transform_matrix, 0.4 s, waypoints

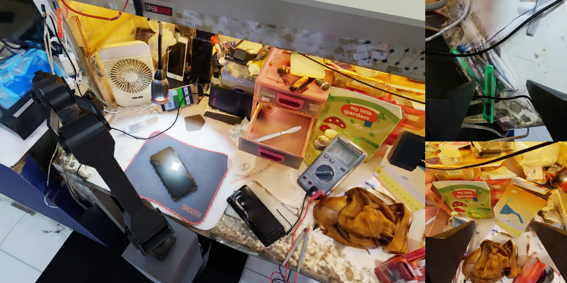R 348 -225 280, 77 1 -63, 2 -100 1, 86. L 160 618 44, 18 17 -97, -37 -90 -23, 73. Camera -95 4 720, 50 30 -81, 49 -87 -2
right matrix: 0.633 0.023 0.773 0.348 0.023 -1.000 0.011 -0.225 0.773 0.011 -0.634 0.280; gripper: 0.086
left matrix: 0.910 -0.373 0.181 0.160 -0.402 -0.899 0.173 0.618 0.098 -0.230 -0.968 0.044; gripper: 0.073

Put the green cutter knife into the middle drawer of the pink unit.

right matrix: 0.632 0.022 0.774 0.348 0.022 -1.000 0.011 -0.225 0.774 0.010 -0.633 0.280
left matrix: 0.910 -0.372 0.185 0.162 -0.402 -0.900 0.167 0.618 0.104 -0.227 -0.968 0.020; gripper: 0.074
